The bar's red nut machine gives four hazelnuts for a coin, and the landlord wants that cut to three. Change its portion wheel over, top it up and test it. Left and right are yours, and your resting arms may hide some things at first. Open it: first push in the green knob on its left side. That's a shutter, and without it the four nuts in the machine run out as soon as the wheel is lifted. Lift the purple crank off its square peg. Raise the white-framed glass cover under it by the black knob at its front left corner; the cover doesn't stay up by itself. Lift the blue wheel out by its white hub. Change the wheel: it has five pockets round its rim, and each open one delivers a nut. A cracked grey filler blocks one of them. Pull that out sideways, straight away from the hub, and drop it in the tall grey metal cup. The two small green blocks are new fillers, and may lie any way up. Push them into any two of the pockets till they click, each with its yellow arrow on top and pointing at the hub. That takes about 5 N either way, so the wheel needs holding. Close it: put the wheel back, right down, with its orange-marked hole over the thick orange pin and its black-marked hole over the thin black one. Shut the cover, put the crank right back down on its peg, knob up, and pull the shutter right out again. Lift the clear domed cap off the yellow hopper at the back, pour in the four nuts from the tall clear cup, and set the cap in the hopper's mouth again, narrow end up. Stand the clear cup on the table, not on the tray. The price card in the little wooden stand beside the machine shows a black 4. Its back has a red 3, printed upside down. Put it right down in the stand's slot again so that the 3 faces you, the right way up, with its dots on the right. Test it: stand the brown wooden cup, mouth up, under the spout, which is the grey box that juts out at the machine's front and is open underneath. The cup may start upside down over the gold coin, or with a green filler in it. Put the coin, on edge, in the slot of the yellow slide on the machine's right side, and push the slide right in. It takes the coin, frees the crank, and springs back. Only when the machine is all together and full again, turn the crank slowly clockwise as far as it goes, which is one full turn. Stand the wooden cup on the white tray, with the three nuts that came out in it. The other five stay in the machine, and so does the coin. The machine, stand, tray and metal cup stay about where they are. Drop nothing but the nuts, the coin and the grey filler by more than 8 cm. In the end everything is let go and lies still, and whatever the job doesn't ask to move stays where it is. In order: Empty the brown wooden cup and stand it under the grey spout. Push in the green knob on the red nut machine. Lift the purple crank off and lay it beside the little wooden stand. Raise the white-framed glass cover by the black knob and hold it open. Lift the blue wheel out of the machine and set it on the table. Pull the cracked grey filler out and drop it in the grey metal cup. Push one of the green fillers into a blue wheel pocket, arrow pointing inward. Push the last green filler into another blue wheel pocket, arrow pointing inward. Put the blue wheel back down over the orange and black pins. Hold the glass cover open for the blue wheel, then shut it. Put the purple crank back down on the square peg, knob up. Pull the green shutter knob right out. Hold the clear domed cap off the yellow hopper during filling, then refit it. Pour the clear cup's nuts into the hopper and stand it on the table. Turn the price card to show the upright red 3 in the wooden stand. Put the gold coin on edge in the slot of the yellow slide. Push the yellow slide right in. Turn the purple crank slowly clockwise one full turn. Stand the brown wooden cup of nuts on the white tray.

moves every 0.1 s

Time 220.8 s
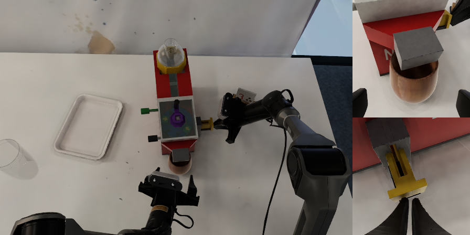C560 R536701359437577513525503597003 L499693315524551583597495475092

R525471510503502497538
R509458507503505494524
R496449505503508492506
R483439502505513489500
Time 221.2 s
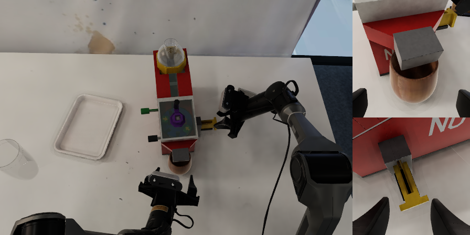C560 R535689358441580514527503596041 L499693315524551583597495475092

R476433500506516488500
R471429496508520489500
R469428496511523490500
R470432495513523494500
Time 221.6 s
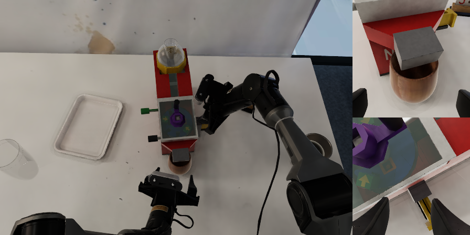C560 R520668351454586523541498591041 L499693315524551583597495475092

R471434496515523497500
R477442500515520500500
R482448503515518502500
R490458508514514503500
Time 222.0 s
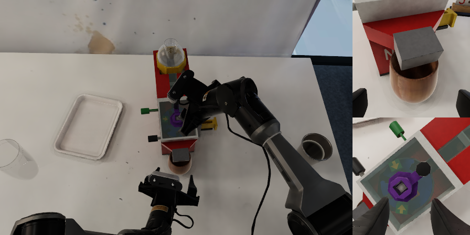C560 R509655344461585535554490583041 L499693315524551583597495475092

R496465512513511504500
R502473515511508503500
R506478517510506503500
R508481518509505502500
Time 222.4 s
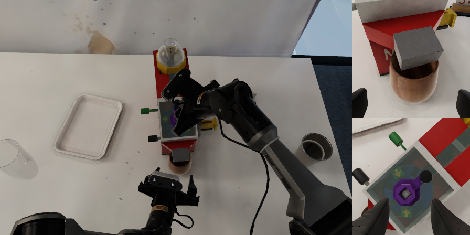C560 R506651343463583541560487579041 L499693315524551583597495475092

R508482518509504502500
R507482518508503502500
R507482518508503502500
R506485514507502502500
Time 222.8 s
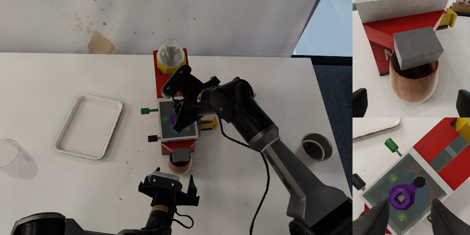C560 R506648345463581545561484578041 L499693315524551583597495475092

R506492510505502501500
R504496506
R502499502
hold
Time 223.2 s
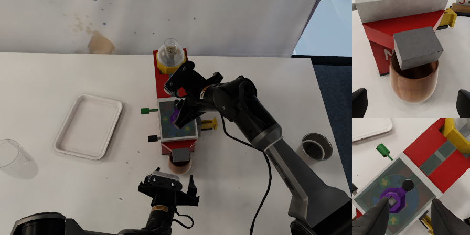C560 R507647347463579549562482576041 L499693315524551583597495475092

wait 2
R497511505
R493520510
R489531515
R487539518
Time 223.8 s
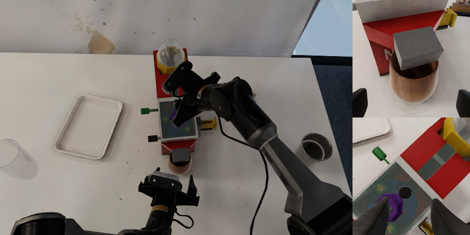C560 R506651351463578550563481575041 L499693315524551583597495475092

R487537515
R488531512
R492520506
R495513502
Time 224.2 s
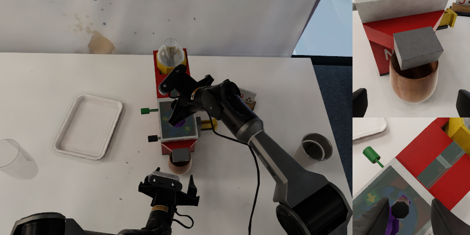C560 R504658355463578550563482575041 L499693315524551583597495475092

R497509499
R497508499
R497508498
R497508498
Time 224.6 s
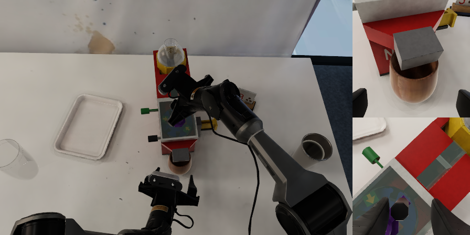C560 R503659355463578550563482575041 L499693315524551583597495475092

R497507498
R498505499
R499502499
hold
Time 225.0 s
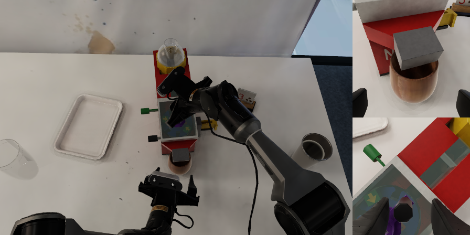C560 R503660355464579549563482576041 L499693315524551583597495475092

hold
hold
R499500500500500501469
R500500500500500501469
R500499500500500500482
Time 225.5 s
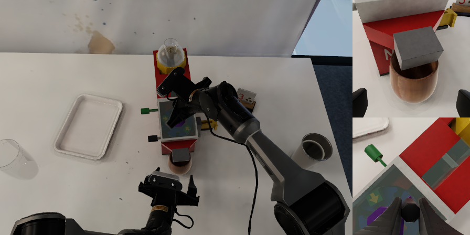C560 R502661355463579549563482576016 L499693315524551583597495475092

R500499500500500500495
R501499501500501500495
R501499500500501500495
R501499501500500500505
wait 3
R503499500
R505499500
R507500500
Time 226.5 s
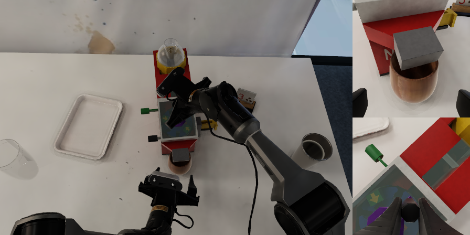C560 R503660355463579549563482576016 L499693315524551583597495475092

R508500500
R509500499
R509500499
R510501498
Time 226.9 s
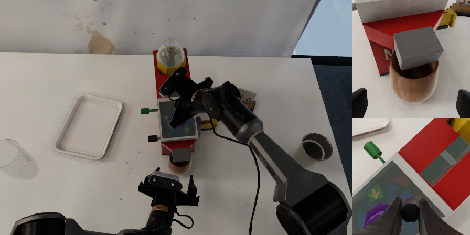C560 R504660354463579549562482576015 L499693315524551583597495475092

R510501498
R510501498
R510501497
R510502497
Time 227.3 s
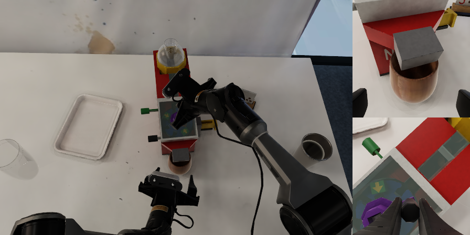C560 R506661354463579549562482576015 L499693315524551583597495475092

R510502496
R510502496
R510502496
R509502495
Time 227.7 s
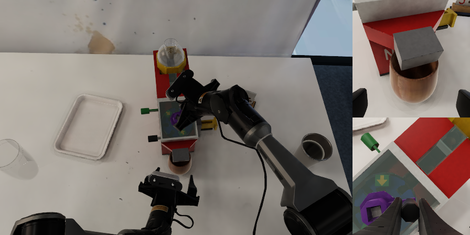C560 R508661353463579549562482576015 L499693315524551583597495475092

R509503495
R507502496
R505502497
R504502498
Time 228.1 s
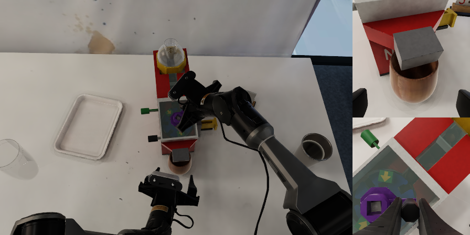C560 R509661352463579549562482576015 L499693315524551583597495475092

R504501498
R504502498
R504502498
R503501498
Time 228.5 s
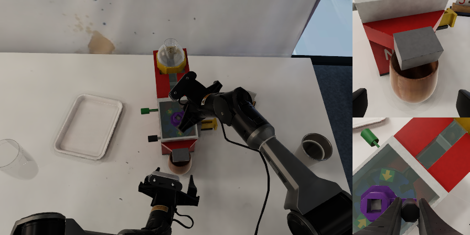C560 R510661352463579549563482576015 L499693315524551583597495475092

R502501499
R502501500
hold
hold
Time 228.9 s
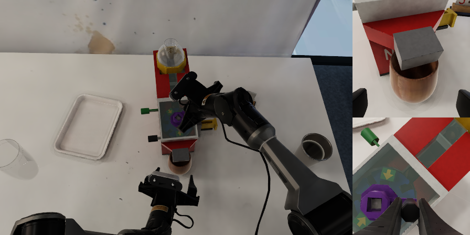C560 R510661352463579549563482576015 L499693315524551583597495475092

R503501498
R504502497
R504502496
R504502496
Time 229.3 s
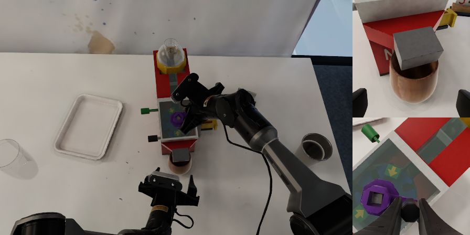C560 R511661351463579549563483576015 L499693315524551583597495475092

R504502496
R503502495
R503502495
R503502495
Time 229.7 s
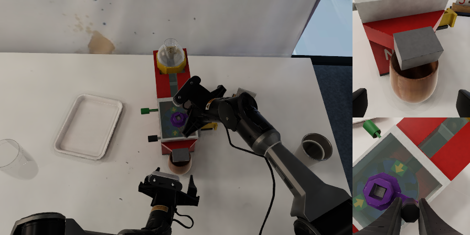C560 R512662349463579549563482576015 L499693315524551583597495475092

R503502495
R502502495
R502502494
R501502494
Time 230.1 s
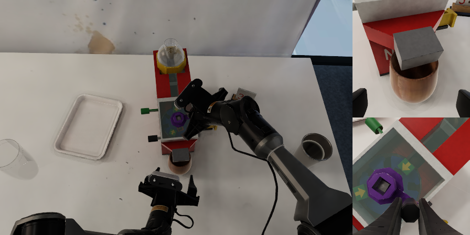C560 R513662347463579549563483576015 L499693315524551583597495475092

R501502494
R500502493
R499502493
R499502492
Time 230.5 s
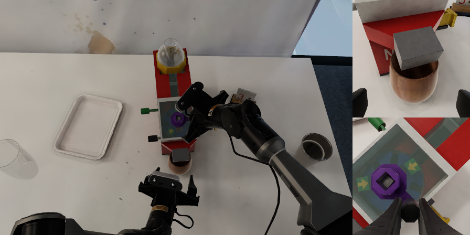C560 R513663345462579549563483576015 L499693315524551583597495475092

R498503492
R498503492
R497502492
R497503492
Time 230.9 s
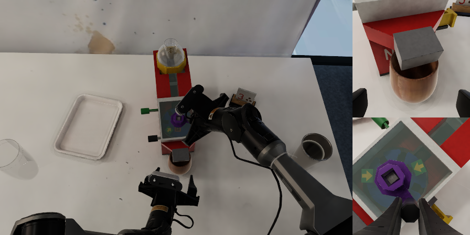C560 R513663344462578549563483576015 L499693315524551583597495475092

R496503491
R496503491
R495503491
R495503491
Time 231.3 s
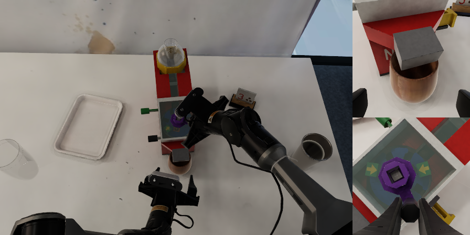C560 R513664342463578550563482575015 L499693315524551583597495475092

R495503491
R494503491
R494503491
R493503491
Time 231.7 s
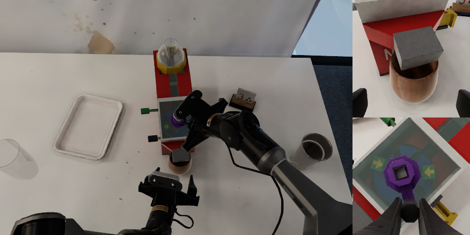C560 R512664341463578550564482575015 L499693315524551583597495475092

R492503491
R492502491
R491502492
R490502492
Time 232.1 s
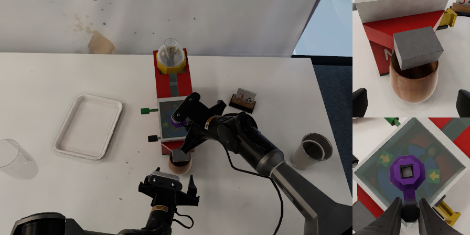C560 R511664339464579550564482575015 L499693315524551583597495475092

R489502492
R489502492
R488502492
R487502492
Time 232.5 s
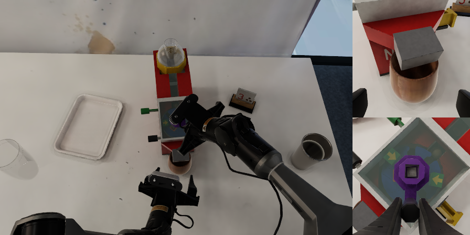C560 R510665338464579550564481575015 L499693315524551583597495475092

R486502492
R485502493
R485501494
R485501495
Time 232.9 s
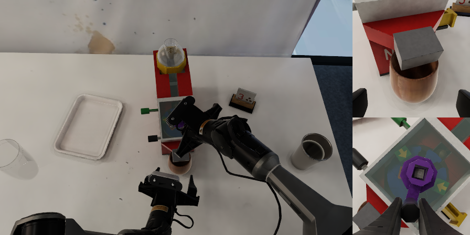C560 R508665337464579550564482575015 L499693315524551583597495475092

R485501496
R484501497
R484500497
R483500498
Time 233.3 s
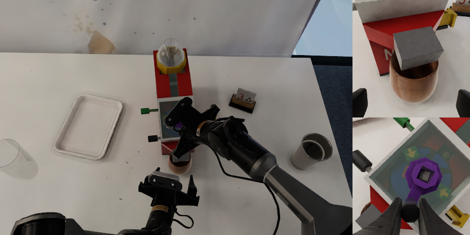C560 R507665336465579550564482575015 L499693315524551583597495475092

R482500499
R482500499
R481499500
R480499501
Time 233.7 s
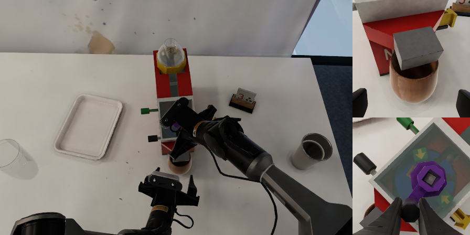C560 R505665336465580549564482575015 L499693315524551583597495475092

R479499503
R479498504
R500500500500500500500
R500500500
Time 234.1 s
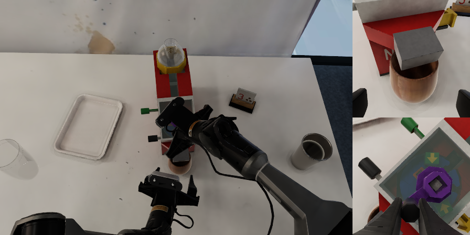C560 R503665336465580548564482575015 L499693315524551583597495475092

R498500499
R496499500
R496500500
R496500500
R498500500501499502500
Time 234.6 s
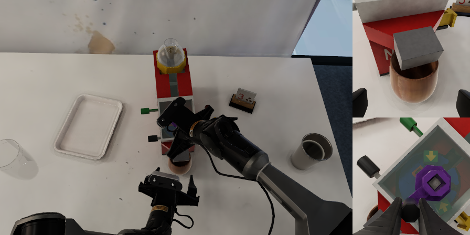C560 R504665336465580548564482575015 L499693315524551583597495475092

R501500500502498503500
R501500501502498502500
hold
R498500500
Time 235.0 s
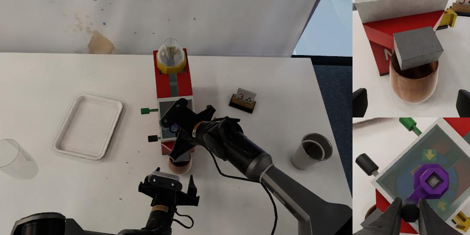C560 R504665336464579549563482576015 L499693315524551583597495475092

R498500500
R498499500
R498499501
R498500500
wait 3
